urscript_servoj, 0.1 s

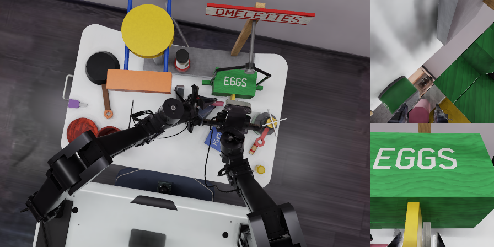R joints 25 102 28 43 19 10, 387 -189 99, 86 5 -50, 5 -100 0, 26. L joints -44 133 70 39 13 -121, 384 -132 74, 45 -78 -42, 71 3 70, 25. Camera 262 -67 999, 5 1 -100, 16 -99 0
servoj([0.4333, 1.7812, 0.4950, 0.7455, 0.3232, 0.1804]) # right
rq_move(180) # right
servoj([-0.7658, 2.3275, 1.2200, 0.6765, 0.2326, -2.1102]) # left
rq_move(183) # left

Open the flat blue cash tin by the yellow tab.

servoj([0.4468, 1.7260, 0.4615, 0.7252, 0.3350, 0.1798]) # right
rq_move(179) # right
servoj([-0.7604, 2.2875, 1.1656, 0.6930, 0.2395, -2.1026]) # left
